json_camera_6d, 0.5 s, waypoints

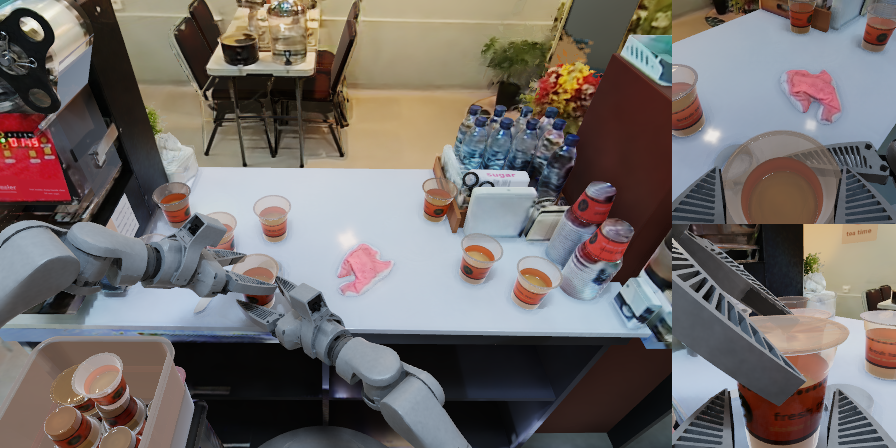R -162 146 886, -70 -29 65, 70 -45 55, 85. L -164 100 852, 53 17 83, 67 52 -53, 98. Camera 787, 2 -73 -68
{"right": {"position": [-0.162, 0.146, 0.886], "rotation": [-0.134, -0.843, -0.521, 0.705, -0.451, 0.548], "gripper": 0.085}, "left": {"position": [-0.164, 0.100, 0.852], "rotation": [0.520, -0.839, -0.161, 0.671, 0.518, -0.530], "gripper": 0.098}}

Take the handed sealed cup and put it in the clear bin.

{"right": {"position": [-0.112, 0.158, 0.874], "rotation": [-0.120, -0.850, -0.513, 0.744, -0.419, 0.521], "gripper": 0.087}, "left": {"position": [-0.171, 0.103, 0.849], "rotation": [0.520, -0.839, -0.161, 0.671, 0.518, -0.530], "gripper": 0.094}}
